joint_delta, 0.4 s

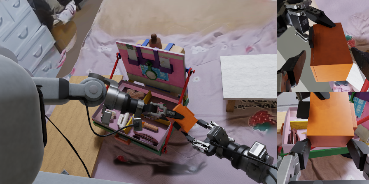R joints -104 31 44 120 42 10 -32, 377 -152 231, 59 78 -20, 80 -58 11, 56. L joints 142 49 -88 -109 37 -19 -11, 389 -119 260, 1 -91 -42, 39 40 -83, 70. Camera 1 -193 860, 61 29 -74, 19 -96 -22

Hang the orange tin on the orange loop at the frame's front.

R500500500500500500501459 L503505499506499500500448
